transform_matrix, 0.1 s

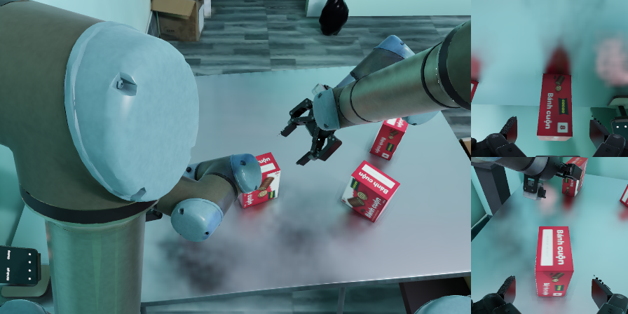R 451 -135 154, -24 66 -71, 94 35 0, 87. L 358 232 115, 19 83 -53, -98 18 -8, 85. Camera -107 -5 859, 60 0 -80, 0 -100 -1
right matrix: -0.248 0.938 -0.244 0.451 0.664 0.348 0.662 -0.135 0.705 0.003 -0.709 0.154; gripper: 0.087
left matrix: -0.029 -0.981 0.192 0.358 -0.533 0.178 0.827 0.232 -0.846 -0.078 -0.528 0.115; gripper: 0.085

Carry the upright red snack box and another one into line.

right matrix: -0.248 0.938 -0.243 0.451 0.664 0.348 0.662 -0.135 0.705 0.003 -0.709 0.154; gripper: 0.088
left matrix: -0.071 -0.986 0.150 0.358 -0.423 0.166 0.891 0.252 -0.903 0.000 -0.429 0.116; gripper: 0.087
